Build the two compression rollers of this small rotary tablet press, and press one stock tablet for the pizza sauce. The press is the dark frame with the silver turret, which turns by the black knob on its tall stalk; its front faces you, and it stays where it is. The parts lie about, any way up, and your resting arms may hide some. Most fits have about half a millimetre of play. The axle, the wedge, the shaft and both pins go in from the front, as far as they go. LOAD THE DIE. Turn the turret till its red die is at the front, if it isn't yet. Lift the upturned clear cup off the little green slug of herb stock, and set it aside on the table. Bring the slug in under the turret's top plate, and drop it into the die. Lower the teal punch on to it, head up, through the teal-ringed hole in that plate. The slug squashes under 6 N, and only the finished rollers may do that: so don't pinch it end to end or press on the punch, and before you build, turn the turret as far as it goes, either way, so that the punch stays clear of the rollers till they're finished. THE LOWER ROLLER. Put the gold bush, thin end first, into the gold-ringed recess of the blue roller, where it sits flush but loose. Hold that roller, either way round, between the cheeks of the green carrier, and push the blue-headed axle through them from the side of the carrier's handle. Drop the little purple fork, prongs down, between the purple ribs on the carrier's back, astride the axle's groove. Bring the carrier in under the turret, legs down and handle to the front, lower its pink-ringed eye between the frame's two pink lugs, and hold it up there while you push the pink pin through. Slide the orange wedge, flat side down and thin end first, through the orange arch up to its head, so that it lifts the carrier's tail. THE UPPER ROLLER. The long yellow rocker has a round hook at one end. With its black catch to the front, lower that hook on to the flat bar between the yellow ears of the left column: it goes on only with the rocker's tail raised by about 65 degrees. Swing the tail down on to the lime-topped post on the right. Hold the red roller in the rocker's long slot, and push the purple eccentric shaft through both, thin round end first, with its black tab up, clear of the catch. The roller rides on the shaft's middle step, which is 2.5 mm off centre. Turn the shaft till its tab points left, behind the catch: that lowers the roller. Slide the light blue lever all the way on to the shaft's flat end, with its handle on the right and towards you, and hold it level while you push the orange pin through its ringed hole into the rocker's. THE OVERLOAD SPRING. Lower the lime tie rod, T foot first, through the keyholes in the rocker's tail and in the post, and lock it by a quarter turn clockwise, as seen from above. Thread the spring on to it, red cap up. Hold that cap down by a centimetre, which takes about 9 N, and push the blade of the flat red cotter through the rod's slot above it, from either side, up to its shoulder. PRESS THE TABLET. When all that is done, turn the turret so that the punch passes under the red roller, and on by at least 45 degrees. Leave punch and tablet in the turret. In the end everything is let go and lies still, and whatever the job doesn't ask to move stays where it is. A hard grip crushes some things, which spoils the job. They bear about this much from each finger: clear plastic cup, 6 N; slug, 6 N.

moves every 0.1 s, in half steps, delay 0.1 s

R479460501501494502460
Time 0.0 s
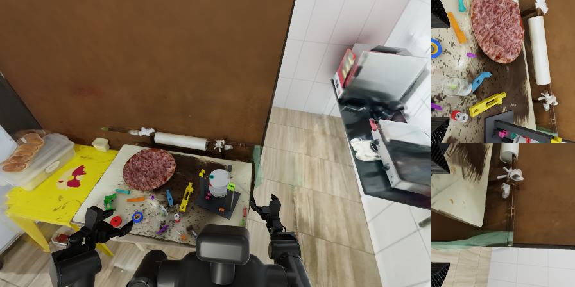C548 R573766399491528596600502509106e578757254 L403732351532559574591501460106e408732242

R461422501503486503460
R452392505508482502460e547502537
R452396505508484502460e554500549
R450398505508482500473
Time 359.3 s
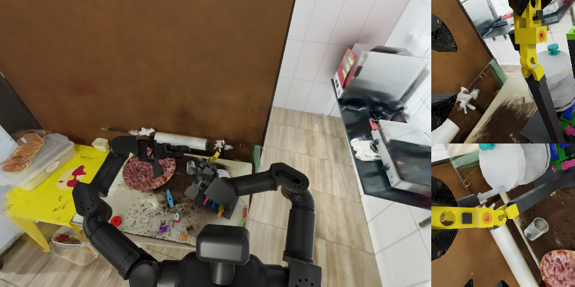C548 R497706408503565576418458539026e577664348 L468711429573554542437577511055e398679331

R500514500e495484497
R502516499
R502518499
R500518500
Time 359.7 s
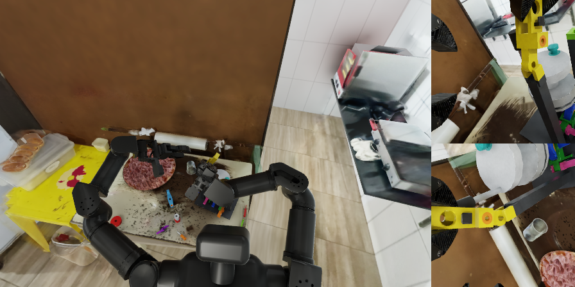C548 R497709408503565576418458539026e577663347 L468711429573554542437577511055e398679331

R500514500
R500514500
R500514500e494494499
R500512500e494492499
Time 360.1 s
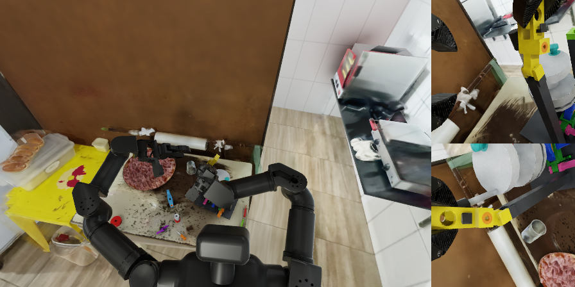C548 R497711408502565576418458539026e577663348 L468711429573554542437577511055e398679331

hold
hold
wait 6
R507508496506500512490
R514510493511500525490
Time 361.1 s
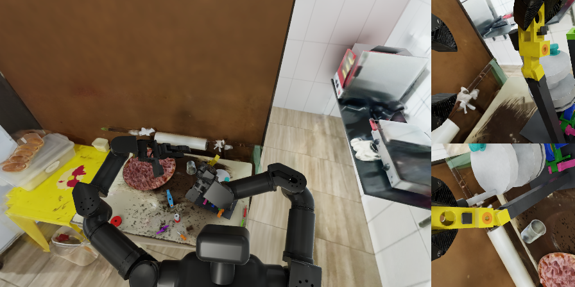C548 R497712408502564577419456538026e577663347 L468711429573554542437577511055e398679331

R518516492513500532490
R518518492513500532490
R516518491513500532490
R516520491513500532490
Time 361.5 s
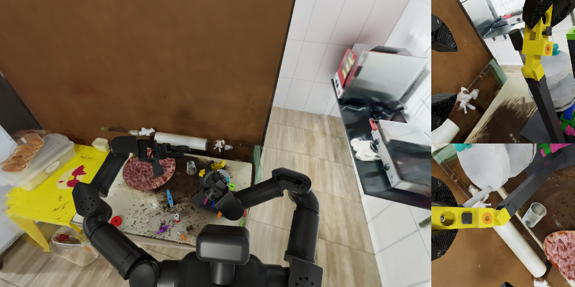C548 R501715406489556582430437534026e585670348 L468711429573554542437577511055e398679331

R514520493514498530490
R514522493514498530490e533580497
R512522493515500532490e532594493
R512526493513500534490
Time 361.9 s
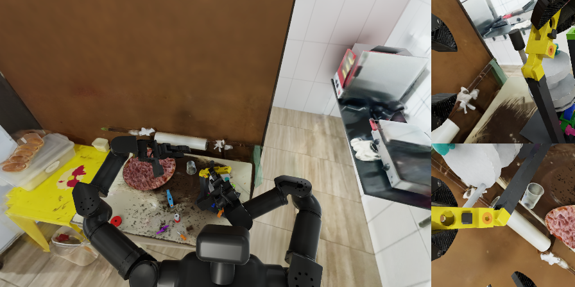C548 R504718405477542588446420525026e591683347 L468711429573554542437577511055e398679331

R512526494513500532490
R510526494513500532490
R507526496513500532490e530620458
R507526496511500531490e530630443
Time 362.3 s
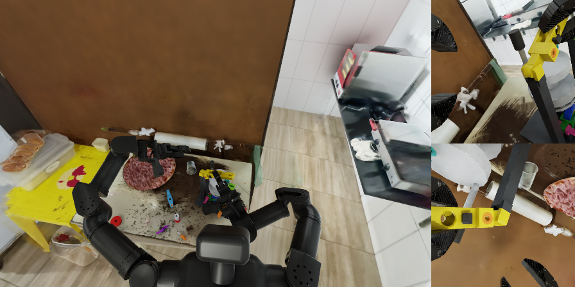C548 R506722404469526591467407516026e596701344 L468711429573554542437577511055e398679331

R503520497506500518490
R502516499507500516490
R502516499508500518490e512578449
R502518499506500518490e510582441
